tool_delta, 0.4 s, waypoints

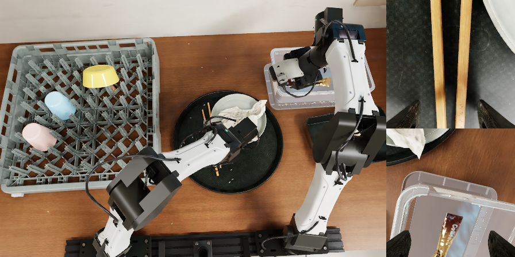R 286 731 456, -19 96 20, -32 -25 92, 63. L 62 861 243, -5 98 18, 99 2 17, 46. Camera 881, -1 93 37, 100 1 0

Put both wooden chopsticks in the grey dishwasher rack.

R611473503527500480511 L502501503499501501494
